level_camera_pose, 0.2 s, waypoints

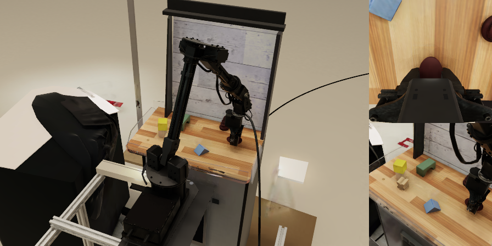R 161 692 887, -1 100 0, 37 0 93, 30. Camera 723, 0 58 81, 100 0 0
R540673472499600500537500593030

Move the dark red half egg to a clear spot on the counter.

R540675472498600500537500593020
